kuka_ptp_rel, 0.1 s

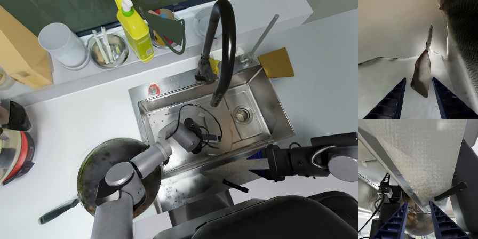R joints 52 -58 -25 -143 -93 62 17, 111 -233 245, 12 52 -85, -97 22 0, 41. L joints -56 9 -74 -61 65 54 138, 264 -108 25, -14 -37 -92, -94 33 1, 51. Camera 217 22 937, 21 -7 -97, -32 -95 0

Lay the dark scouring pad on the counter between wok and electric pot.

R: PTP_REL {A1 -0.03, A2 -0.06, A3 0.04, A4 -0.05, A5 0.08, A6 0.01, A7 0.04}
R: GRIP(42.2)
L: PTP_REL {A1 -0.10, A2 0.01, A3 -0.02, A4 -0.01, A5 0.07, A6 0.24, A7 0.00}
L: GRIP(52.0)
